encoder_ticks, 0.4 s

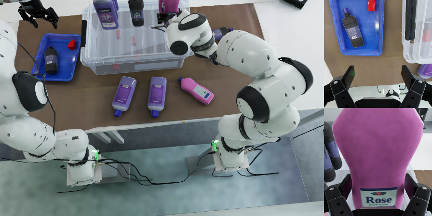R joints -12 -8 37 -126 -99 157 115, 611 -132 305, 93 -1 -38, -1 -100 0, 80. L joints 3 -1 -2 -95 1 92 11, 543 460 332, -5 4 -100, -12 -99 -3, 87. Camera -195 -29 1110, 35 -2 -94, -9 -100 -1
1915,1953,2467,617,925,3839,3352,80,2086,2036,2021,967,2060,3093,2174,87

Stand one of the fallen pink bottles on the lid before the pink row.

1917,2047,2491,690,819,3764,3413,39,2086,2036,2021,967,2060,3093,2174,87
